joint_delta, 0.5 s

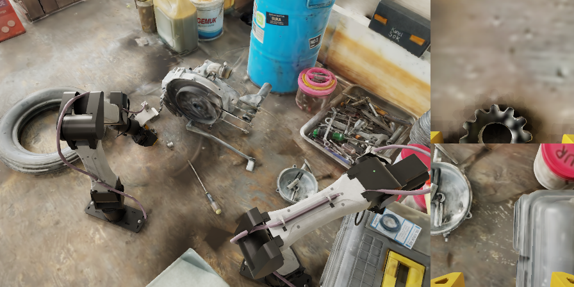R joints -46 63 77 -80 -20 -37, 193 -384 264, 52 -3 -85, -9 -100 -2, 46. L joints 23 97 41 -11 30 48, 332 318 13, 51 -32 -80, -52 -85 1, 63. Camera -291 -192 983, 55 21 -80, 36 -93 0

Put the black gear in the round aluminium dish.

R500500500500500500501 L501500504498501502437
